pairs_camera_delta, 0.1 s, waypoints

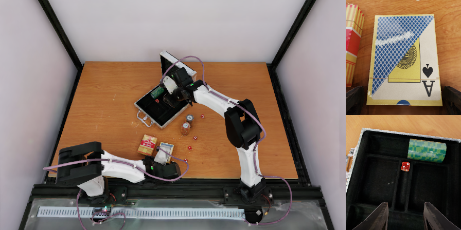R -24 -83 1036, -50 8 86, 60 -68 41, 34. L -48 210 970, 13 -14 98, 97 22 -10, 81. Camera 952, -1 -52 -85

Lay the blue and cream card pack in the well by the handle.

R: position x=+70 y=+24 z=-38 rotation rx=+1.9 ry=-9.3 rz=-13.2 grip=+1 | L: position x=+8 y=-4 z=-2 rotation rx=-1.3 ry=+0.8 rz=+0.2 grip=+1
